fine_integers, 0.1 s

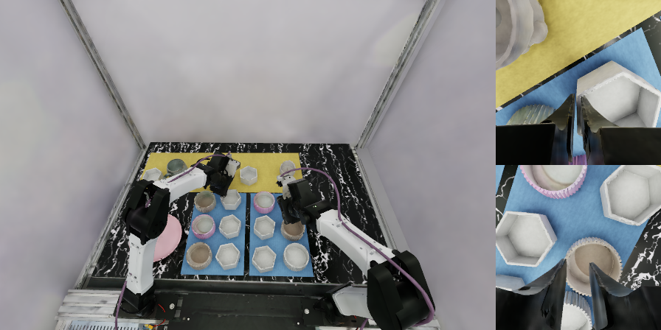R 297 -170 110, 56 26 -79, 42 -91 0, 24. L 432 88 41, 41 -23 -88, -49 -87 0, 4. Camera -121 -54 885, 65 4 -76, 4 -100 -2
29686,-17010,11026,-27775,-6190,-9539,2366,43155,8751,4126,28358,-7463,7028,393

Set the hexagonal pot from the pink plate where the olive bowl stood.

29686,-17010,11027,-27775,-6190,-9540,2402,43357,7974,4439,28173,-7539,7298,0
